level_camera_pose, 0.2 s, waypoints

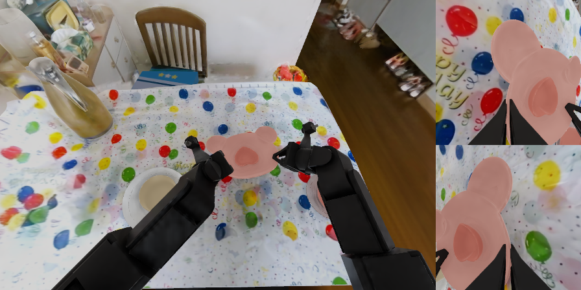R 183 535 272, -49 75 45, 82 57 -7, 5. L 11 531 246, 32 75 58, 77 -56 31, 3. Base. Camera 607, 0 86 51, 100 0 0
R546634318451575545582557493005 L503633311532575558577444531003 B500500500

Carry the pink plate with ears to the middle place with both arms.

R547634306454575547581557489000 L504633302535575556578444526000
